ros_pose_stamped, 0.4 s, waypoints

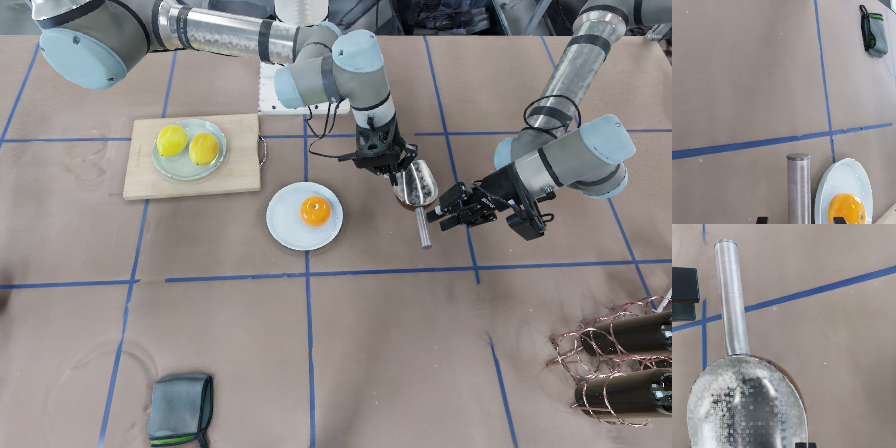R 428 194 126, 25 35 -90, -11 -92 -38, 3. L 551 262 162, 8 -67 -73, -9 -74 67, 46. Camera 853 4 825, -42 7 -91, 6 100 5
right_pose: {position: {x: 0.4277, y: 0.1936, z: 0.1261}, orientation: {x: -0.972, y: 0.078, z: -0.114, w: 0.189}}
right_gripper: {position: 0.0030}
left_pose: {position: {x: 0.5508, y: 0.2621, z: 0.1625}, orientation: {x: 0.931, y: -0.027, z: 0.053, w: 0.361}}
left_gripper: {position: 0.0456}

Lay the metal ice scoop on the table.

right_pose: {position: {x: 0.4276, y: 0.1936, z: 0.1259}, orientation: {x: -0.972, y: 0.077, z: -0.113, w: 0.189}}
right_gripper: {position: 0.0001}
left_pose: {position: {x: 0.5497, y: 0.2310, z: 0.1300}, orientation: {x: 0.931, y: -0.026, z: 0.049, w: 0.360}}
left_gripper: {position: 0.0458}
